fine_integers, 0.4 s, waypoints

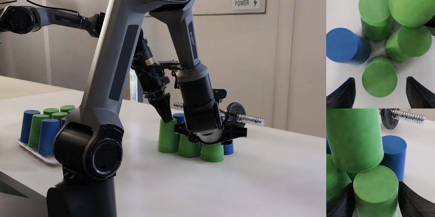R 429 -214 60, 78 45 -43, 50 -87 0, 49. L 399 -82 99, 29 -23 -93, -61 -79 0, 59. Camera -298 -728 321, 71 67 -21, 68 -73 0
42899,-21358,6022,-23706,-6277,-14877,4905,39899,-8233,9928,28102,-9535,5388,5866

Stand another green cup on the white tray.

42872,-21353,6003,-23696,-6271,-14886,4472,40652,-8723,7470,28063,-9471,5489,5909
